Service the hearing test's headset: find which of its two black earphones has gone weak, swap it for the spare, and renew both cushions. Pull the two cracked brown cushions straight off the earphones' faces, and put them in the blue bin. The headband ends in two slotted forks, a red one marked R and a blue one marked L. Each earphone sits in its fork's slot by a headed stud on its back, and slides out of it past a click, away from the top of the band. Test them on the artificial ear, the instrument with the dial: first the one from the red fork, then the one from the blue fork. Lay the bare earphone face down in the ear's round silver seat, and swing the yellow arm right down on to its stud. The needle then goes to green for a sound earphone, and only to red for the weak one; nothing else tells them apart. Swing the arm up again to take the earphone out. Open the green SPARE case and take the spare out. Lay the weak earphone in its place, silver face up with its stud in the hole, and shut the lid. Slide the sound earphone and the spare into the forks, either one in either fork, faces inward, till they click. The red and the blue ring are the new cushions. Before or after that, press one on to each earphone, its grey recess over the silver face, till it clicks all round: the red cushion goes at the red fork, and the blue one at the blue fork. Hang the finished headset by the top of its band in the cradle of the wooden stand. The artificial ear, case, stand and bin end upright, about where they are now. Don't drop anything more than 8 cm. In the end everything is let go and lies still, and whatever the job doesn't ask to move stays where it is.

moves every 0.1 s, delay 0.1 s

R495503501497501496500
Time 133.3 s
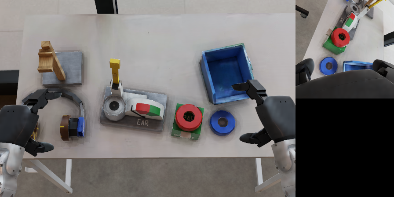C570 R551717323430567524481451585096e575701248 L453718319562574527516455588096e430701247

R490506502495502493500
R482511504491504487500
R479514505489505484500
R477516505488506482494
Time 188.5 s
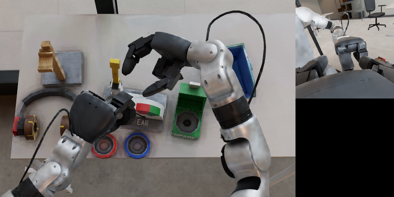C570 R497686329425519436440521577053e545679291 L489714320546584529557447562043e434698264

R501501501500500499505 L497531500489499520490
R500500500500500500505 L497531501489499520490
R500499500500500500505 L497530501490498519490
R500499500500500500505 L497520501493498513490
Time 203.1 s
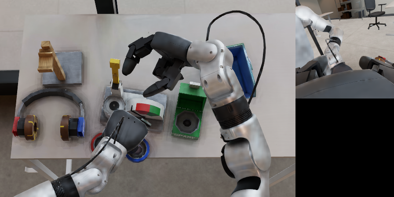C570 R497687329425520436440522577054e545679291 L491741313498600503570499571043e444702270

L493494500
L493495500
L495495500
L497497499
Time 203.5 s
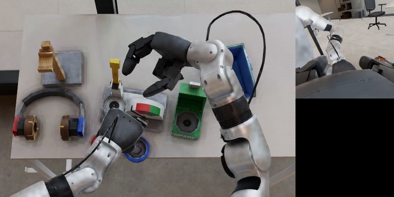C570 R497687329425520436440522577054e545679291 L489740313499600503571499571043e443701270

L499498499
hold
L499498500
L499498500
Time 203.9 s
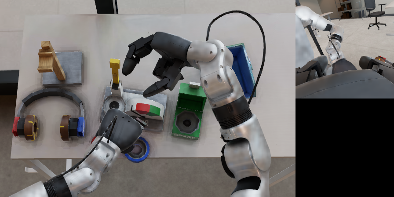C570 R497687329425520436440522577054e545679291 L489739313499600503571499571043e442701269

hold
hold
hold
hold
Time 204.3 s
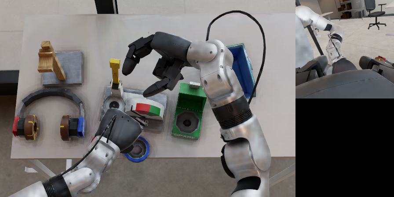C570 R497687329425520436440522577054e545679291 L489739313499600502570499571043e441700269

L490495502500495502490
L481490504500491504490
L472485507500486506490
L468482508500484507490
L473484507500486506490
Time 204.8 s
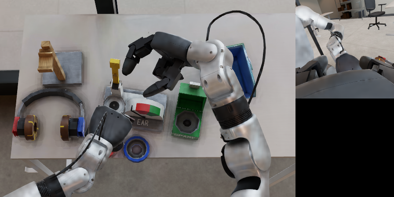C570 R497687329425520436440522577054e545679291 L480736314492600499559505580043e439698269

L473482508500486506490
L470481509500485507490
L473483508501486506490
L472483508501486506490
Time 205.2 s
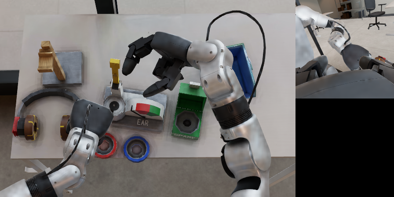C570 R497687329425520436440522577054e545679291 L470730316485599495544511589043e436694269

L468481509500484507490
L471482509501486506490
L471483508501486506490
L467482509500484508490
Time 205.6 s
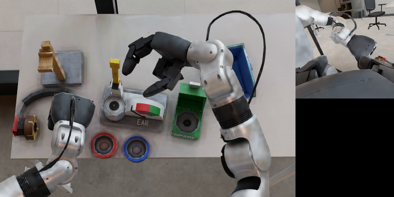C570 R497687329425520436440522577054e545679291 L460725317480597491528515595043e434690270

L470483509501485507490
L468485510501484507490
L464486511501482507490
L466497517503484506490
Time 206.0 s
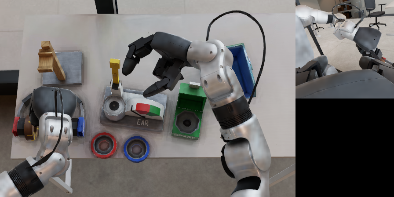C570 R497687329425520436440522577054e545679291 L450720319474595485509518598043e433688270

L471509520505487504490
L482523522508492501490
L489531521508495500490
L493533520508497499490
